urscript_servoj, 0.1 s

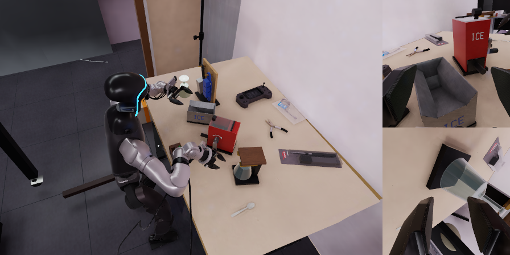R joints -61 -70 68 -37 -37 71 57, 329 -202 105, 69 -21 -69, 72 20 67, 38. L joints -32 69 -45 30 -81 -39 -60, 319 194 143, 57 -82 3, -81 -57 -12, 81. Camera 29 -636 965, 23 60 -77, 93 -36 0
servoj([-1.0667, -1.2251, 1.1941, -0.6412, -0.6392, 1.2434, 0.9873]) # right
rq_move(136) # right
servoj([-0.5660, 1.1992, -0.7843, 0.5190, -1.4204, -0.6883, -1.0457]) # left
rq_move(1) # left

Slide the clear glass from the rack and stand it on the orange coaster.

servoj([-1.1767, -1.1813, 1.5958, -0.5157, -1.0638, 1.3048, 1.0111]) # right
rq_move(135) # right
servoj([-0.5566, 1.2081, -0.7846, 0.5303, -1.4203, -0.6827, -1.0425]) # left
rq_move(0) # left
